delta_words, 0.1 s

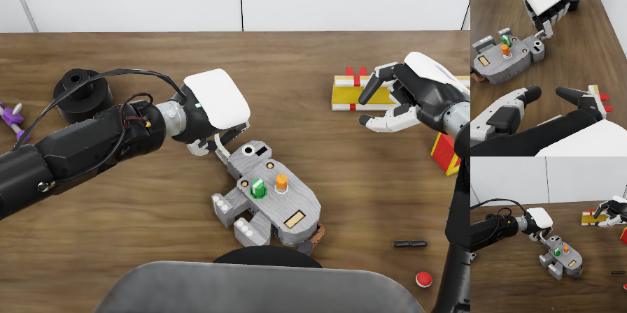R 144 745 531, -79 61 8, 5 -7 100, 21, tips -5 122 181, -4 161 177, -14 122 115, -33 124 111, -52 127 109. L -76 824 530, -4 100 7, 85 0 52, 7, tips 9 131 174, 7 157 173, 17 123 114, 36 124 110, 55 127 108. Camera 864, -5 85 52, 100 6 0

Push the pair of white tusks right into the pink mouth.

R right 0 open 6t500500500i500500500 L down 2 tipnear 4 tipright 4 close 7t500500500i500501500m500500500r500500500
